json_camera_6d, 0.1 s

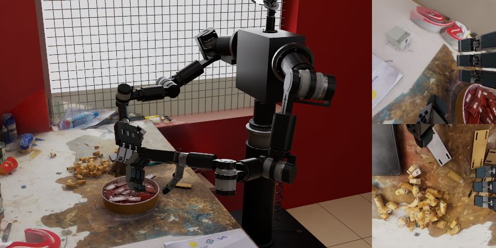R -280 173 1997, -43 72 54, 38 -40 83, 114, tips -113 -41 144, -159 -170 125, -136 -195 130, -108 -212 122. L -109 231 1518, -12 99 -4, -97 -13 -19, 58, tips -112 60 135, -120 128 137, -94 145 136, -70 163 128. Camera 887, 0 -94 -34
{"right": {"position": [-0.280, 0.173, 1.997], "rotation": [-0.820, -0.563, 0.105, 0.381, -0.400, 0.834], "gripper": 0.114, "thumb": [-0.113, -0.041, 0.144], "index": [-0.159, -0.170, 0.125], "middle": [-0.136, -0.195, 0.130], "ring": [-0.108, -0.212, 0.122]}, "left": {"position": [-0.109, 0.231, 1.518], "rotation": [0.191, -0.019, -0.981, -0.974, -0.129, -0.187], "gripper": 0.058, "thumb": [-0.112, 0.060, 0.135], "index": [-0.120, 0.128, 0.137], "middle": [-0.094, 0.145, 0.136], "ring": [-0.070, 0.163, 0.128]}}

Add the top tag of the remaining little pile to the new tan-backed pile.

{"right": {"position": [-0.279, 0.173, 1.998], "rotation": [-0.824, -0.559, 0.093, 0.368, -0.402, 0.839], "gripper": 0.114, "thumb": [-0.112, -0.041, 0.144], "index": [-0.159, -0.170, 0.125], "middle": [-0.135, -0.194, 0.130], "ring": [-0.107, -0.211, 0.122]}, "left": {"position": [-0.109, 0.230, 1.518], "rotation": [0.191, -0.019, -0.981, -0.974, -0.129, -0.187], "gripper": 0.057, "thumb": [-0.112, 0.061, 0.134], "index": [-0.120, 0.128, 0.137], "middle": [-0.094, 0.145, 0.136], "ring": [-0.070, 0.163, 0.128]}}
